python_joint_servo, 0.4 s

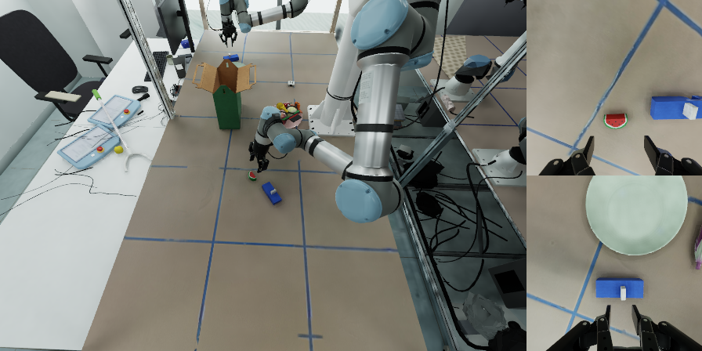R joints 77 -64 63 -76 130 -92, 690 -686 112, 1 -5 -100, 93 36 0, 37. L joints -40 -91 -113 -105 -102 89, 438 440 91, 21 11 -97, -49 87 -1, 79. Camera 388 1115 996, 1 -56 -83, -100 -3 1
right.servo_j([1.336, -1.124, 1.101, -1.318, 2.267, -1.613])
right.gripper.move(0.037)
left.servo_j([-0.696, -1.582, -1.974, -1.839, -1.780, 1.556])
left.gripper.move(0.079)

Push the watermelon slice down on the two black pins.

left.servo_j([-0.694, -1.579, -1.953, -1.861, -1.776, 1.567])
